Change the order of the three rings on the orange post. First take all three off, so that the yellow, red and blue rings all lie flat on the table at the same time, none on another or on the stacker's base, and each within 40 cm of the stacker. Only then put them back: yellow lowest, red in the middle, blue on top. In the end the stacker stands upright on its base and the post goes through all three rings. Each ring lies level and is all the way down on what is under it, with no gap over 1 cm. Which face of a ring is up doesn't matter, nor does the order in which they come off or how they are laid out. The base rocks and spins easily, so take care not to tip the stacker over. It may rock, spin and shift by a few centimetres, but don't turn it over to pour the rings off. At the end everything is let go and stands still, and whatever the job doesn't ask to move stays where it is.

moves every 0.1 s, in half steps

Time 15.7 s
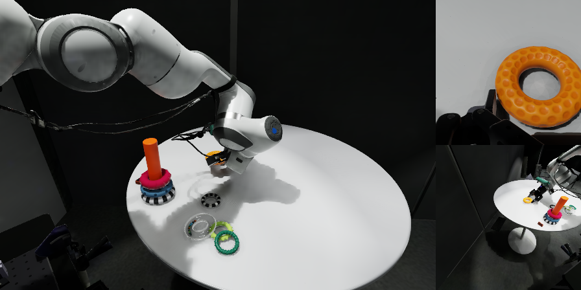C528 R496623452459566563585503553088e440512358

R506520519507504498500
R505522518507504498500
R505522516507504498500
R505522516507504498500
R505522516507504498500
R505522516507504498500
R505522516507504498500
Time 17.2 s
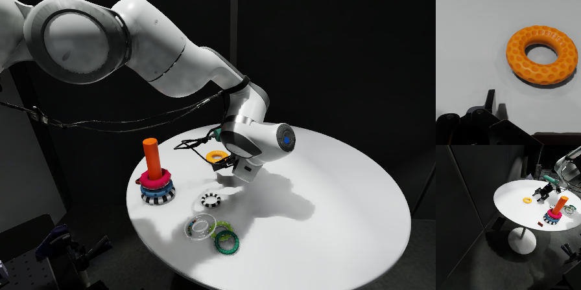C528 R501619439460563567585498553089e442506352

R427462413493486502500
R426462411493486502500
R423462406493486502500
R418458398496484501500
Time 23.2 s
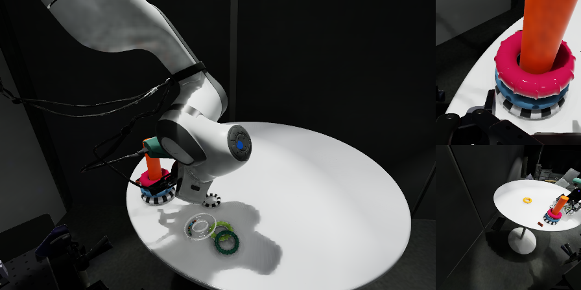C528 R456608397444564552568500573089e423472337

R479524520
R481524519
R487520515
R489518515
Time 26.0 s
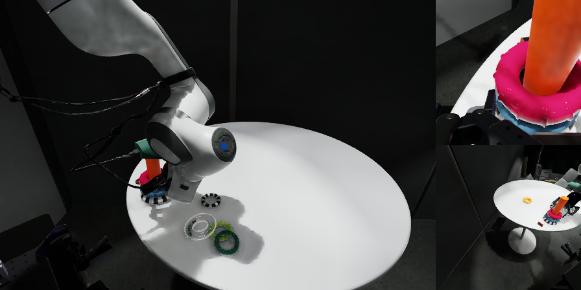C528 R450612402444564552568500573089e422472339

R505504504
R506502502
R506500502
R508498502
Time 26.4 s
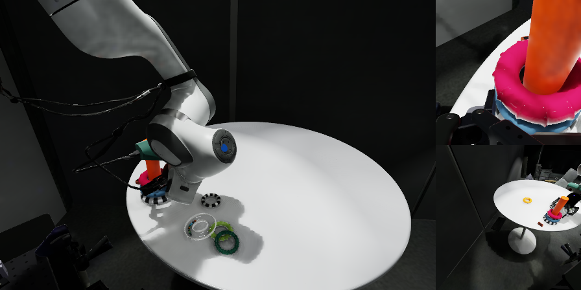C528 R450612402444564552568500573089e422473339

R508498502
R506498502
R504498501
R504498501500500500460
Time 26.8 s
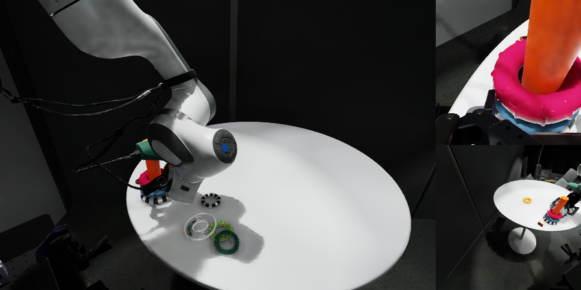C528 R450612403444564552568500573087e422473339

R504498501500500500460
R504498501500500500460
R504498501500500500460
R504498501500500500460
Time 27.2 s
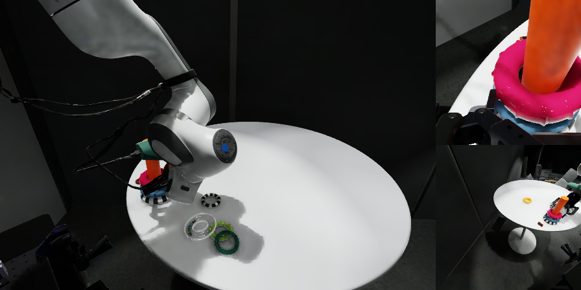C528 R450612403444564552568500573086e422473339

R504498501
hold
hold
hold
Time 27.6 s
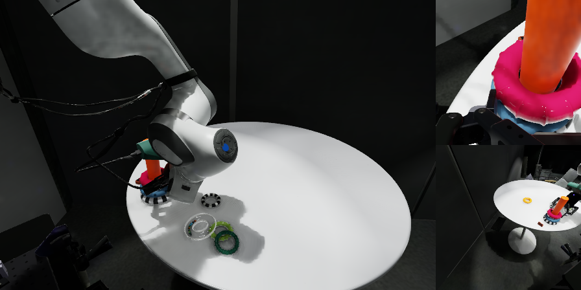C528 R451612403444564552568500573086e422473339

R496478494
R493458489
R491426489
R489394488
R484360484
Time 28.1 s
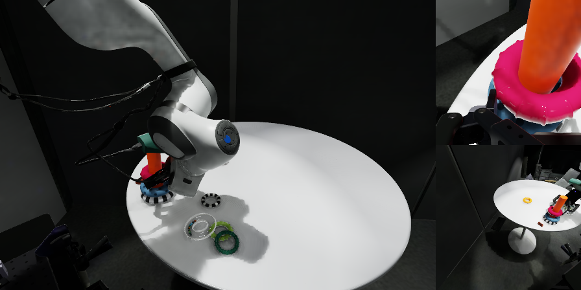C528 R452606404444564553568499573086e419470337

R480340479
R476334476
R475340473
R473370472
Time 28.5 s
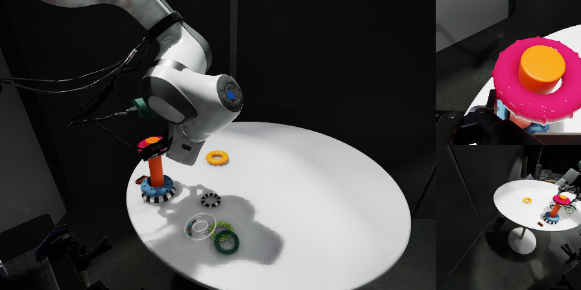C528 R453584405445564554568498573086e409462329

R471400472
R471440472
R473470472494500504490
R474488475494500504490
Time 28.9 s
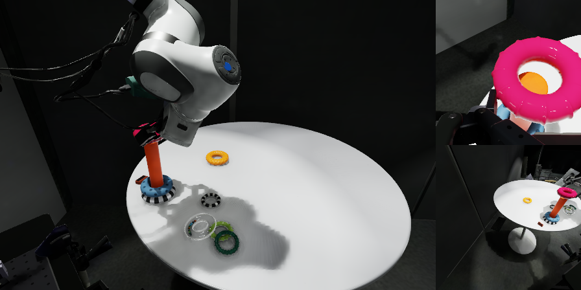C528 R452574404445564554569497573086e403459325

R476494476494500504490
R478492476496498505490
R481492479
R481490479
R481490479
R481490479
R481490479
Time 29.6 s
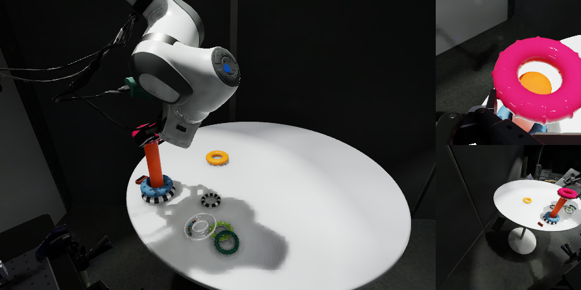C528 R452575404445564554569498573086e403459325

R481490479
R485490482
R487490489
R490492497
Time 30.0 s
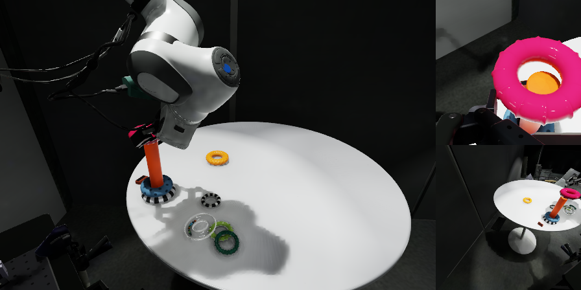C528 R450574401443563553568500573086e402458324

R494496500
R495500503
R497502503
R499502504
R499502504
R499502504
R499502504
R499502504
R499502504
R499502504
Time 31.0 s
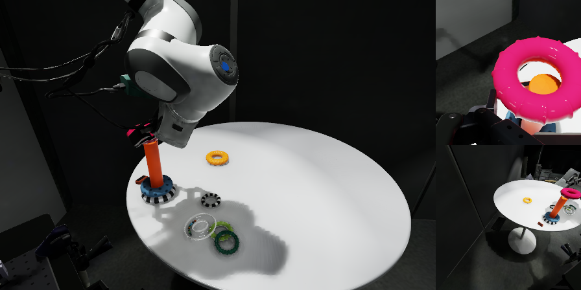C528 R450573401443563553568500573086e401458323

hold
hold
hold
R504502501
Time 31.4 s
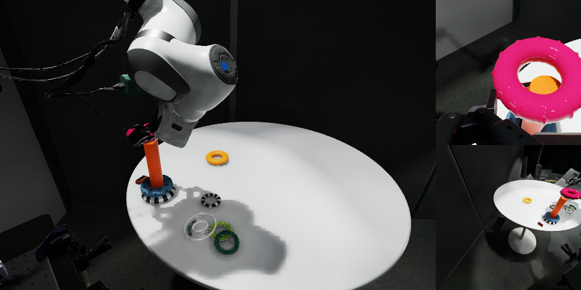C528 R449573401443564552568500573086e402458324

R504502501
R520502523
R535500547
R553500570
R566504589
R574510597
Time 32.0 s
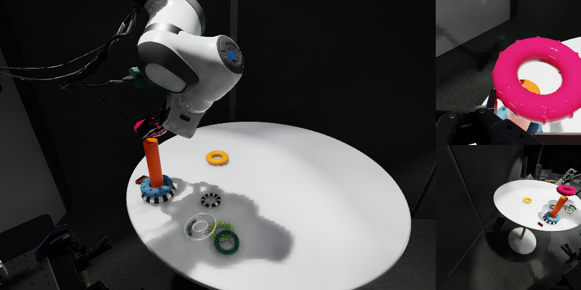C528 R454571407444565552568500573086e404460326

R558516580
R560520582
R560520587
R567518597505502504490
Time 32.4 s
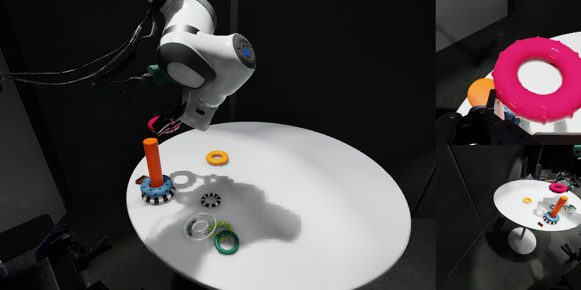C528 R461573416445566550568500574086e410464332

R553514582505502504490
R549532581504502506490
R550550579504502506490
R553564582506502506490
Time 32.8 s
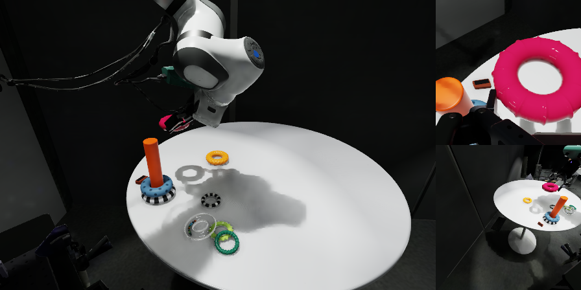C528 R467576424445567550567501574086e416469338

R547584574507502504490
R540598564507504504490
R533606555507504504490
R526580544508502502490
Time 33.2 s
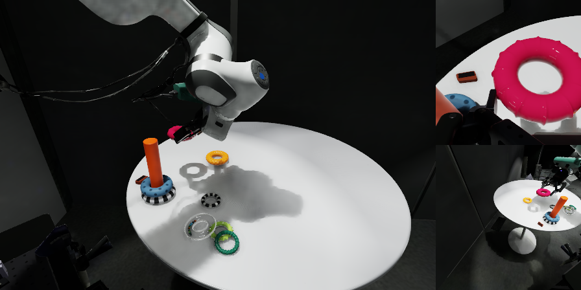C528 R470589430444567549568503574086e423476344

R524580537510502501490
R521582534511502499490
R517592531511502499490
R516576528511502499490
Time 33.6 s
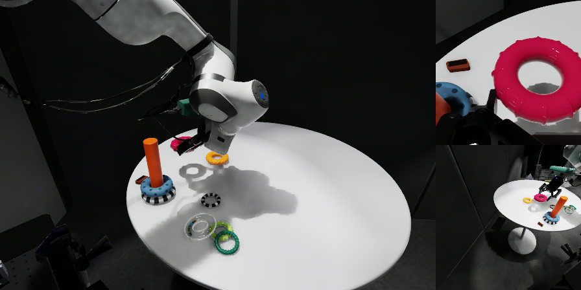C528 R471600430444567549568503574086e428482347

R514582528510502501490
R516586528510502501490
R516594528511502499490
R516596528513504500490
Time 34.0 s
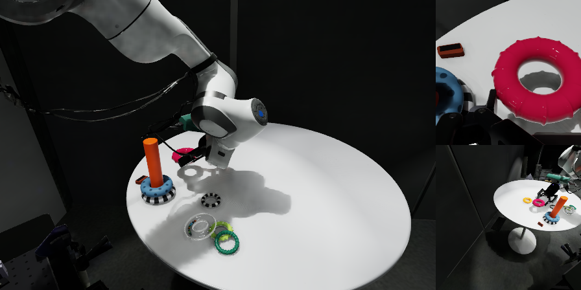C528 R471611430443567548567504574086e431488350

R514596528512504502490
R514578528512504502490
R517562526512504502490
R519546527513504500490
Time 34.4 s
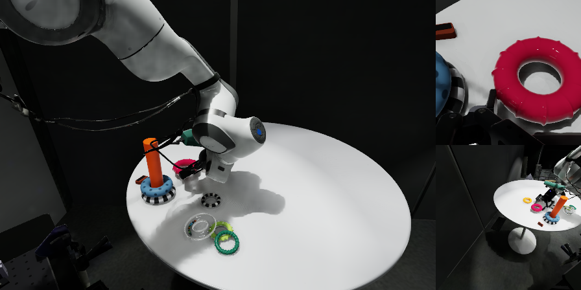C528 R471622431443567548567504574086e434495353

R519538527513504500490
R517528526513504500490
R515520526513504500490
R513514523513504500514
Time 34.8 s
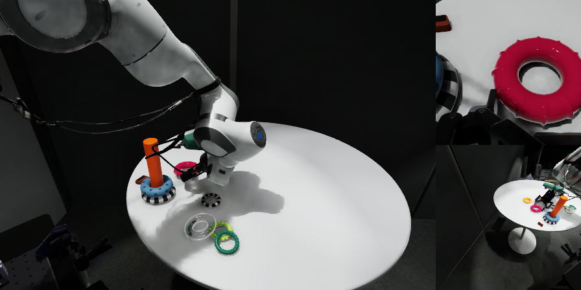C528 R471624431443567548567503574086e435497354

R514514521510506501500
R512514521510506501500
R512514521510506501500
R512514521510506501500
R512514521510506501500
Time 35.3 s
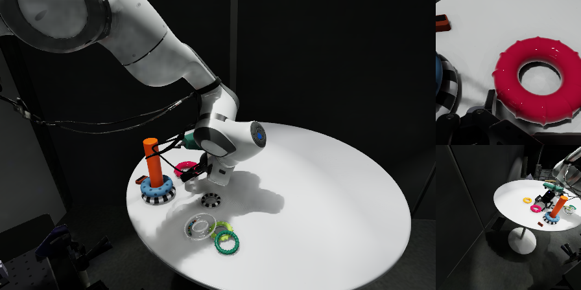C528 R472624431443567548567503574089e436497354

R512514521510506501500
R512512516510504501500
R509510511506502500500
R504508506
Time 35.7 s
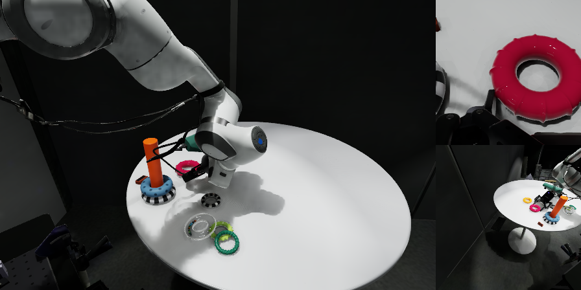C528 R473625433444564552568500573089e437499353

R519492485
R538478466
R536478466
R531466449494504504500
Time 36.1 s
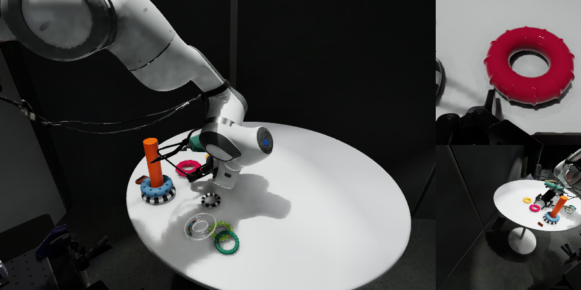C528 R477624432446564554570499571089e438499352

R519458435488506511500
R503456434477516518460
R489454437470524522460
R472456436465530524460
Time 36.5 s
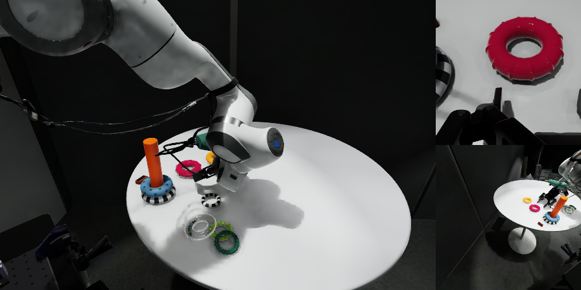C528 R483621425447564555577509563071e439496349

R460454435464532528460
R457454431462534528469
R458454430462536528479
R458454430462536528489
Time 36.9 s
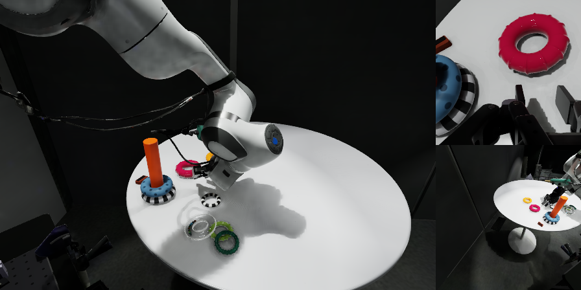C528 R481617418448566555584529545036e436490346

R457456431460536527500
R457456431460536525500
R456456433460536525500
R457458431460538525500
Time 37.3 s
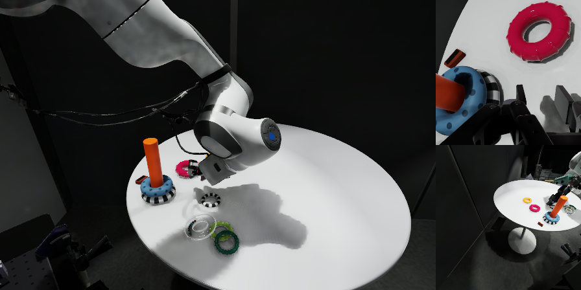C528 R479612411450568554586546523036e432484344

R458458430460538525500
R458460428460536525500
R458460430460536525500
R460460430460536525500
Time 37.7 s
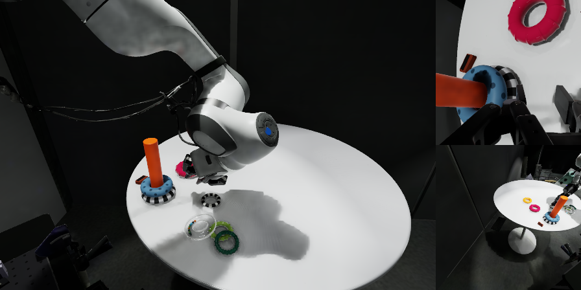C528 R476609403451570552581559497036e427478342

R459458432460536525500
R459458432460536525500
R457458431460538525500
R457462438462538526500
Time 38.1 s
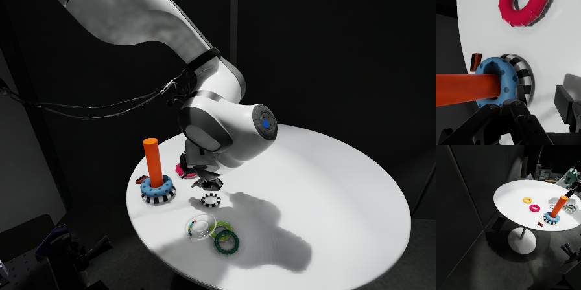C528 R475605396451572549569566471036e423474339

R458464442462538526500
R450482459469528519500
R443496473477518513500
R440506483482512509500
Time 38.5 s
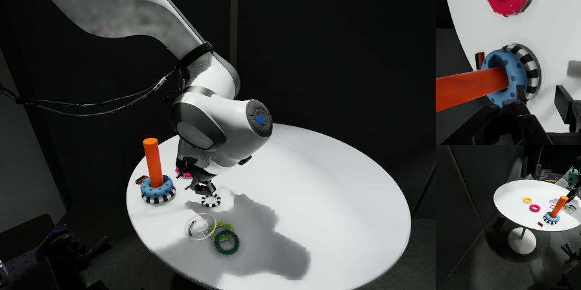C528 R471604392451573548557568454036e420471338

R450506486486508506500
R459504491491504503500
R466500493493502502500
R470498496
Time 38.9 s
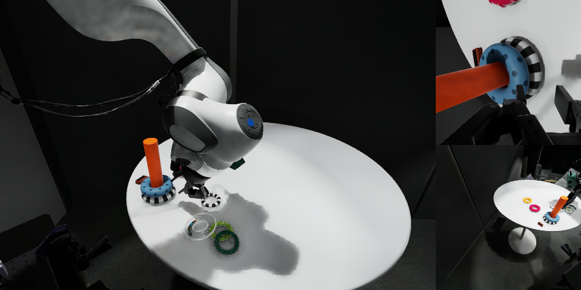C528 R467606392451574545555567451036e420471339

R471500499
R472502502
R471504505
R473502504
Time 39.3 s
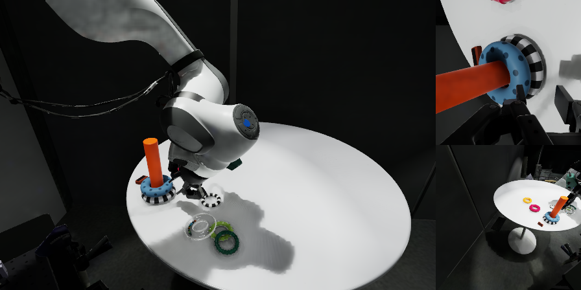C528 R466608393450575544556567450036e419471339

R478498503
R481496500
R484496499
R484496497
R484496497
R484494499
R484494499
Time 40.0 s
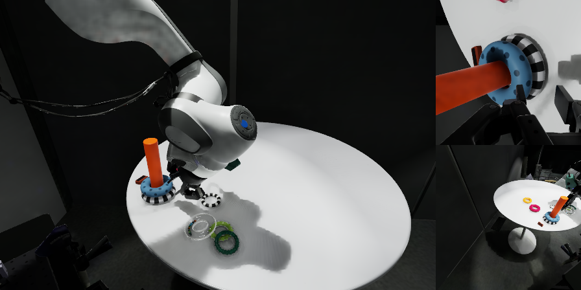C528 R465608393450575544555567450036e419471340

R485494499
R488492498
R488492498
R488492498
R488492498
R490492499
R490490499
R490490499
R492490499
R492490499
R492490499
R479500506
R466508514
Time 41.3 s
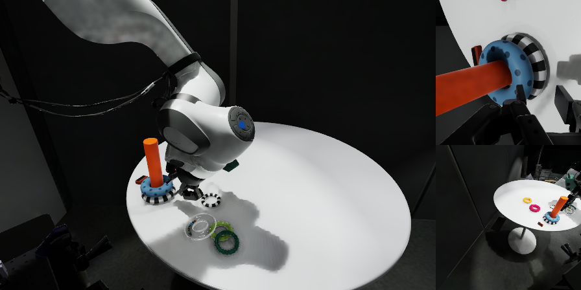C528 R463609393450575544555567449036e419471340

R467508512
R468512515
R472514514
R477514513
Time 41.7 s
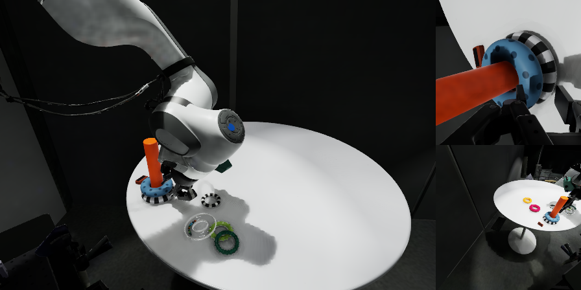C528 R459611396450575544554566448036e418471341

R482514511
R484514510
R490512505
R490514505
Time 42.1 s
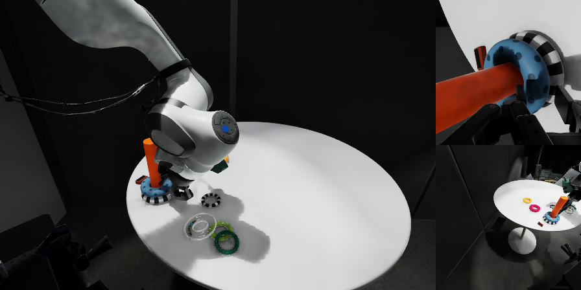C528 R457612397451575544554566448036e417471342

R492516506
R492516506
R492518506
R491520508
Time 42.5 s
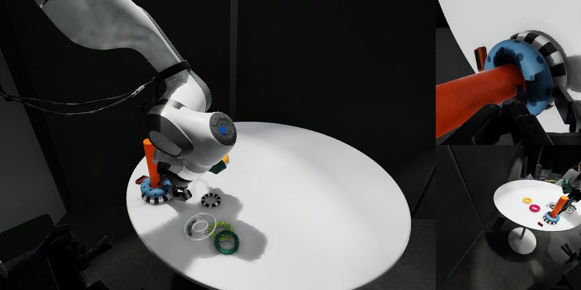C528 R456613398451575545553566448036e417471342

R492520506
R495516503
R497512501
R500510500
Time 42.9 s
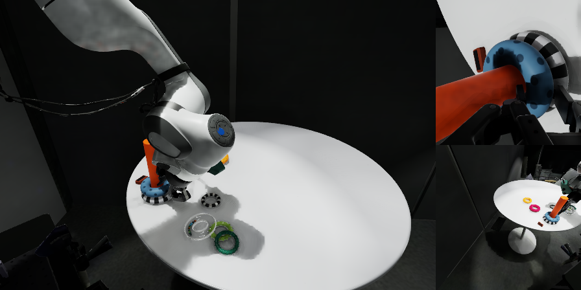C528 R455615399451575544553566447036e417472343

R500508500
R500508500
R500508500
R500508500
R500508500
R500508500
R500506500
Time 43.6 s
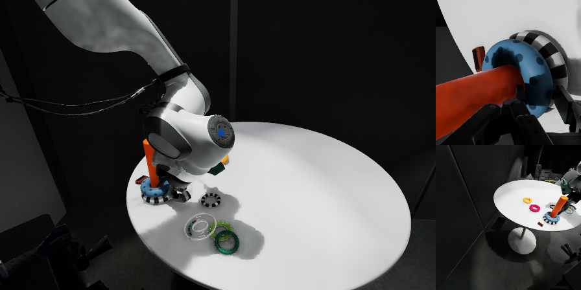C528 R455615399451575545554566449036e418472343

R499504502
hold
hold
hold
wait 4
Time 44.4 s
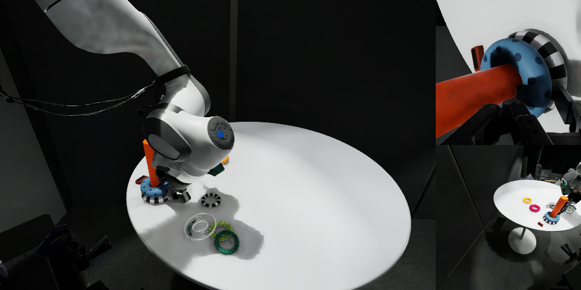C528 R455616399451575544555566449036e418472343

R501500503500500500465
R501500503500502500465
R502500501500502500467
R501502498500500500471
